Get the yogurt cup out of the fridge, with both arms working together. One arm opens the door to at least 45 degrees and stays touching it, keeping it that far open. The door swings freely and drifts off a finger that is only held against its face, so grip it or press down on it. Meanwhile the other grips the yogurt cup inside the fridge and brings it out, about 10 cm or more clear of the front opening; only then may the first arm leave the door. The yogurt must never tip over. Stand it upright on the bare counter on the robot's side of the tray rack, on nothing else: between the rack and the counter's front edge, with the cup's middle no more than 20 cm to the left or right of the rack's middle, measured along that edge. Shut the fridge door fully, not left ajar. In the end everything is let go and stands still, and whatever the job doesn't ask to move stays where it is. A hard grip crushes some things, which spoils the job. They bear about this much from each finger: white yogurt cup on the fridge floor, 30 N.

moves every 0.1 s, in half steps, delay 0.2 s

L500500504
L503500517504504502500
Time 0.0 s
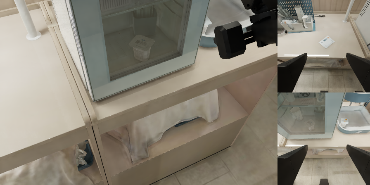C551 R552585363469567568590499543086 L399584292466564569590500544086

L507500536506508501500
L512500554511512501500
L518500570513514501500
L526502583514518502500
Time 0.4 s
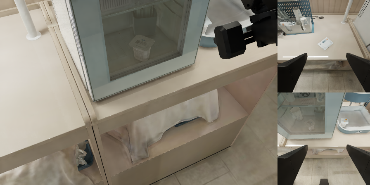C551 R552585363469567568590499543086 L400584298469561573591499540086

L534504593517522501500
L542506599522524501500
L552506601523526502500
L564508600523528502500
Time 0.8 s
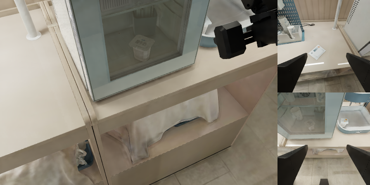C551 R552585363469567568590499543086 L406585316479551583596496527086

L575512599522528501500
L582516593524530500500
L590516586524530500500
L595518575524530500500
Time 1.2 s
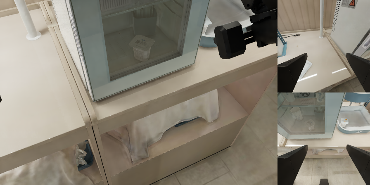C551 R552585363469567568590499543086 L421589336496537593600494506086

L601520567524530500500
L599522553522530499500
L600522542521528499500
L596520531521526499500
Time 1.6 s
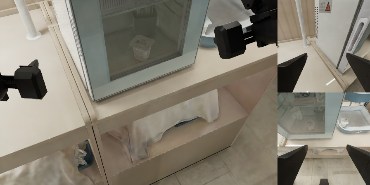C551 R552585363469567568590499543086 L440593350516521596599494485086

L588522524518524500500
L579520515516522499500
L567518507513518500500
L554516503512514499500
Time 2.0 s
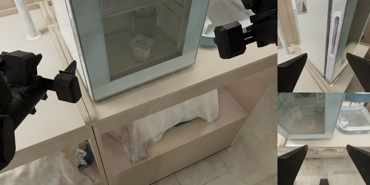C551 R552585363469567568590499543086 L458598355533509594594496468086

L539512501509510500500
L522506499504506500500
L509504500
hold
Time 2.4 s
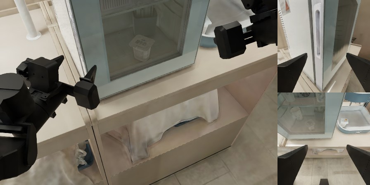C551 R552585363469567568590499543086 L467600356540502592592498460086

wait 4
R493496492502498501500 L510498507
R485492484504494502500 L520496514
R489494486 L517496510
R493492488504496502500 L513498510
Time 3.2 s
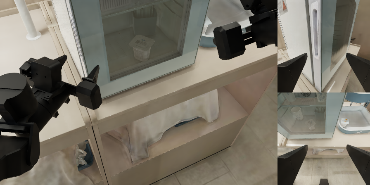C551 R551585361467566568590499545086 L469600357541503591591498459086

R489492486504496502500 L516500512
R485492484504494502500 L518500513
R487494485501494503500 L519500511
R491494487 L515500509
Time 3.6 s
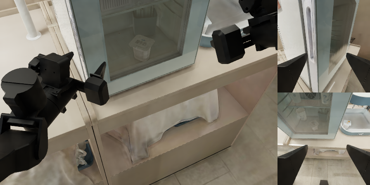C551 R548584358464564568588499548086 L473600359541503591591498459086

R493492488502496501500 L513500510
R493492490 L510502507
R494494493504496502500 L509500504
R494496493 L508500502
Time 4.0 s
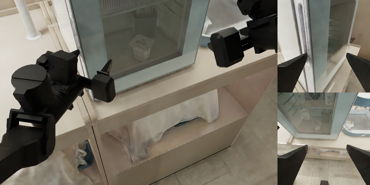C551 R547583356462564567587499550086 L475600361541503591591498459086

R496496494 L509500500
R492494489502496501500 L511500490
R490492484503494504500 L512500484
R487492481503494504500 L515500476500504500500
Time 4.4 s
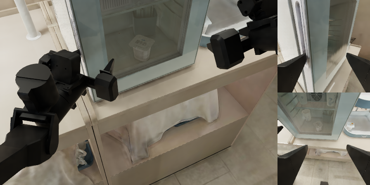C551 R546582355460563567586499552086 L476600361540503592592498460087

R486492478504492502500 L514500474
R485490480505492503500 L514500474500504500500
R491494487504494502500 L509500485
R491494487501494503500 L509498485
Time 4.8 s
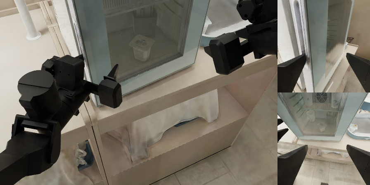C551 R543581351456560566583499556086 L480600356542503591591498458087

R489492482503494504500 L512498479503502499500
R487492476505492504500 L516500475500504500500
R487492476504492502500 L516500475
R489492482504494502500 L511500481
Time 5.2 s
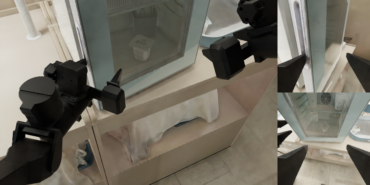C551 R540580347452558565580499560086 L482600352543502590590498457087

R487492481503492504500 L514502480500502500500
R488494479503492504500 L516500479
R487494476503490504500 L518500475500504500500
R487492476503490504500 L518500475
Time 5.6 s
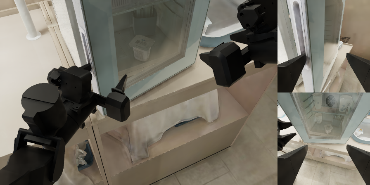C551 R538578344448556564577499564086 L485600347545503589589498455087

R488492479503492504500 L517500477500504500500
R485494475503490504500 L517498477
R487494476503490504500 L519500478500504500500
R487494476503490504500 L522500477
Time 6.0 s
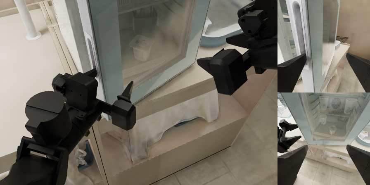C551 R535577339443554562573499569086 L489599343547503588588498453087

R487494476503492504500 L520500476500504500500
R485496475503492504500 L520500476
R485496475503490504500 L521500479502504501500
R486494478503490504500 L520500481
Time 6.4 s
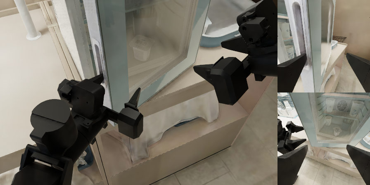C551 R532576334437552558568499573086 L493599338550503587587498450087

R487496476503490504500 L523500480500504500500
R490496480503492504500 L517500483
R489498482503492504500 L515500483
R487496481503492504500 L515500483500502500500
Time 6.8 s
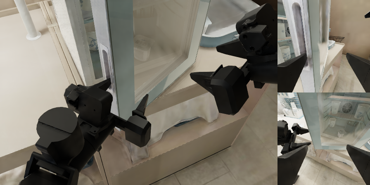C551 R529576330433549555563499578086 L497599334552503586586499448087

R489496482503492504500 L508502482
R492496485501492503500 L502500481
R490498484501492503500 L493502481
R489498482501492503500 L483502483
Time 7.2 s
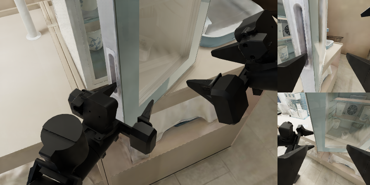C551 R527575327429547553559499580086 L499599331552503585585499448087

R487498476503492504500 L481510489
R487498476503490504500 L477516493
R490500484502492501500 L484512497
R492500485502494501500 L487514500
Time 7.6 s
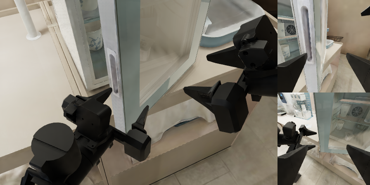C551 R525575322425545549554499584086 L495601328552503585585499448087

R488498479501492503500 L487518505
R487500476500490504500 L483524508
R492500485501492503500 L489516506
R491500482501492503500 L492518507
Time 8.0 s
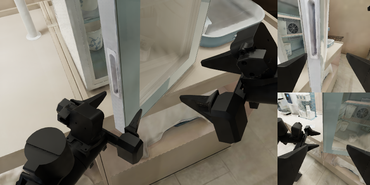C551 R522576319422544545549499587086 L492604329552502585586499448087

R489500477501492503500 L491524509
R489500473503490504500 L490528511
R489500475503490504500 L489526510
R489502475500490504500 L489526510
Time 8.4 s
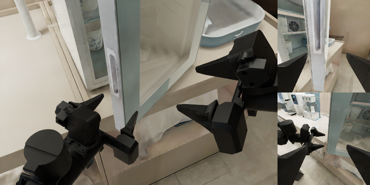C551 R520576314419542540544499590086 L490608330552502585585499448087

R489500475500490504500 L493528510
R490502473501490503500 L493528510
R491502476501490503500 L494526508
R491502476501490503500 L493526510
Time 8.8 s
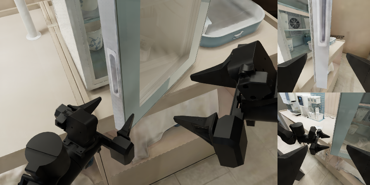C551 R518576310415540535537499593086 L488614332552502585585499448087

R492502474501490503500 L493528510
R491502472500490504500 L493526510
R495502482501492503500 L495516506
R495500482501492503500 L497518507
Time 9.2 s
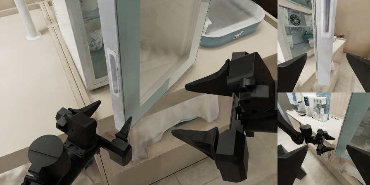C551 R516577305412539529531499595086 L487619334552502585585499448087

R495502478501492503500 L496524509
R494502475501492503500 L493526510
R495502478501492503500 L501522512
R495504478501492503500 L507518512
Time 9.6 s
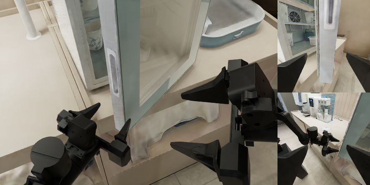C551 R515578300410537524525499597086 L486623336552503585585498448087

R495504478499490502500 L509518513
R498502486499494502500 L506512511
R499502488501496503500 L507510510
R499504484501494503500 L509508509
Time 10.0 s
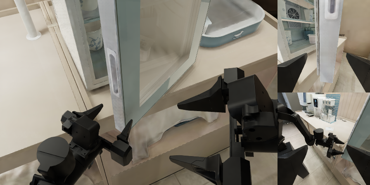C551 R514579297409536519520499598086 L488627338552503585585498448087

R497504483499494502500 L511510510
R498502486 L511508510
R499502488499496502500 L509508509
R499504488500496500500 L507506508
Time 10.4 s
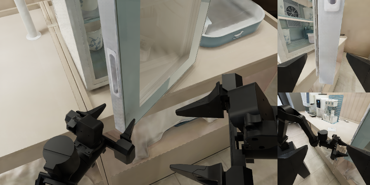C551 R513579294408535516516499599086 L489629340552502585585499448087

R500500491 L504506506
R499500493500496500500 L504504506
R501500494 L506504505
R501500494501496503500 L506504505
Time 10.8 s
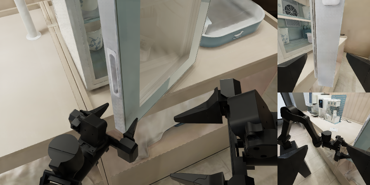C551 R513580292408535514515499599086 L491630341552502585585499448087

R498502490 L506504505
R499502493 L506502505
R500500491499496502500 L506502505
R501500494 L506502505
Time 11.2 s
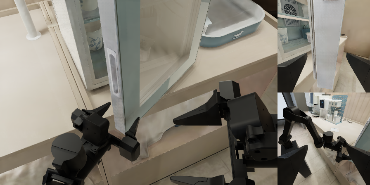C551 R513581290407535512512499599086 L492630342552502585585499448087

R500500491 L506502507
R500502491500496500500 L508504506
R499502493 L506504505
R499500493 L506502505
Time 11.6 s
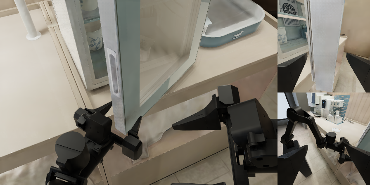C551 R513581289407534510511499599086 L493631343552502585585499448087

R501500494 L503502504
hold
hold
hold
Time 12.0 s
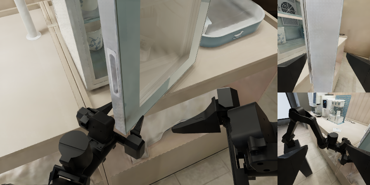C551 R513581288407534509509499600086 L495631343552502585585499448087

L508500493500500500495
L515502483500502500495
L520502476500504500495
L519500478500504500495
L519500482500500500495
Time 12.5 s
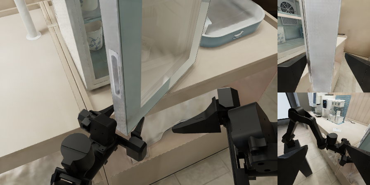C551 R513581288406534509509499600086 L497632341553503585585499447080

L523502484500500500495
L525500483500500500495
L525500485500500500495
L525500483500502500495
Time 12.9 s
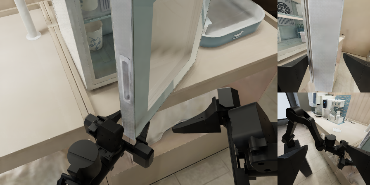C551 R513581288406534509509499600086 L501631338553503585585499447067

L522500486500500500495
L525502485500500500495
L526502486500500500495
L526500486500502500495
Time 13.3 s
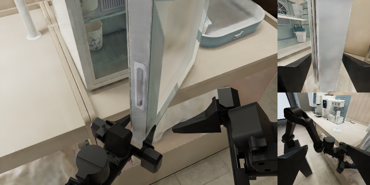C551 R513581288406534509509499600086 L506631335554502584584499446058

L526498488500502500495
L526500488500500500495
L527500489500500500495
L528500487500500500495
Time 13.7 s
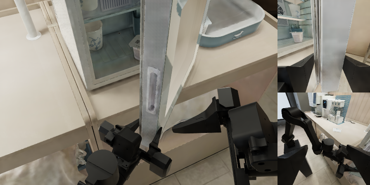C551 R513581288406534509509499600086 L511631333554502584584499446051

L528500487500502500495
L528500487500502500508
L530500488
L535498487
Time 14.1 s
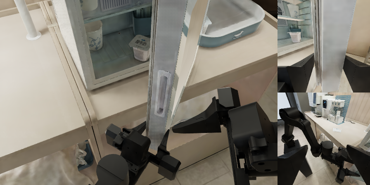C551 R513581288406534509509499600086 L515631331552502585585500448050

L535500487
L534500489500502500508
L532498488
L531500490
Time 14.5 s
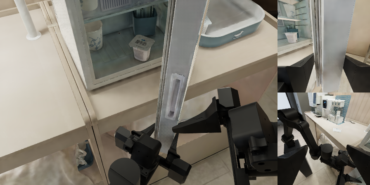C551 R513581288406534509509499600086 L521631329553502585585500447052

L531500490
L536498490500504500500
L533500491500504500508
L531500490
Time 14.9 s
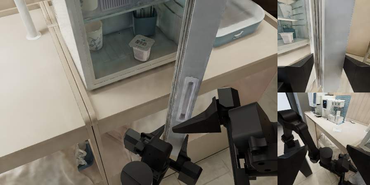C551 R513581288406534509509499600086 L526631328553502585585500447053

L531500490
L535498492500504500508
L537498491
L537500491500506500500
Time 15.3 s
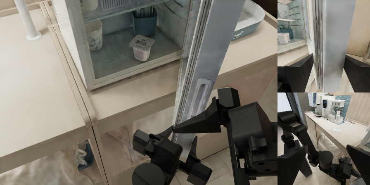C551 R513581288406534509509499600086 L531631327553502585585500447054

L533500491500506500508
L535500492
L537498491500504500508
L537500491
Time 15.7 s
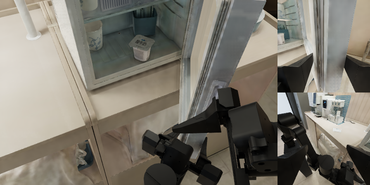C551 R513581288406534509509499600086 L537631327554502584584500446057

L537502491
L535500492500506500508
R499500506 L534500494500506500500
R499500511501504503500 L537500495500506500500
